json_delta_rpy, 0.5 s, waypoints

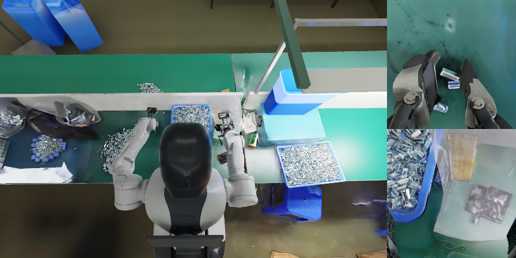R 457 -230 189, 80 15 -59, 17 -99 -2, 121. L 524 254 16, 40 -3 -92, -6 -100 1, 19. Camera -45 -31 1319, 37 0 -93, -1 -100 0

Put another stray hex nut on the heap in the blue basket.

{"left": {"position": {"x": -0.2, "y": -110.9, "z": 120.6}, "rotation": {"roll": -1.8, "pitch": -5.2, "yaw": -30.9}, "grip": 0.00}}
